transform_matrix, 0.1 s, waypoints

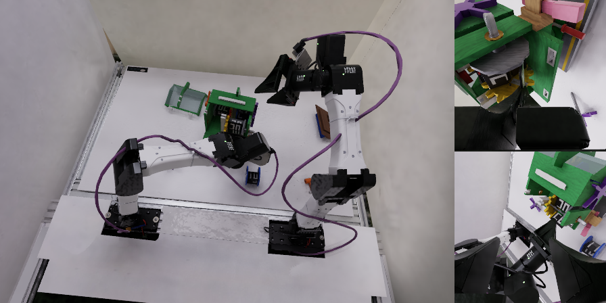R 333 -125 379, 36 78 -52, 20 -60 -77, 71. L 283 -36 187, 73 -9 -67, -66 14 -74, 2. Camera -161 -50 922, 47 3 -88, 10 -99 2
right matrix: 0.914 0.197 0.355 0.333 -0.173 -0.603 0.779 -0.125 0.368 -0.773 -0.517 0.379; gripper: 0.071
left matrix: -0.158 -0.660 0.735 0.283 -0.987 0.136 -0.090 -0.036 -0.040 -0.739 -0.672 0.187; gripper: 0.002

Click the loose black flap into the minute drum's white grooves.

right matrix: 0.912 0.202 0.356 0.333 -0.172 -0.601 0.781 -0.125 0.372 -0.773 -0.513 0.379
left matrix: -0.138 -0.472 0.871 0.289 -0.990 0.080 -0.114 -0.036 -0.016 -0.878 -0.479 0.201; gripper: 0.000
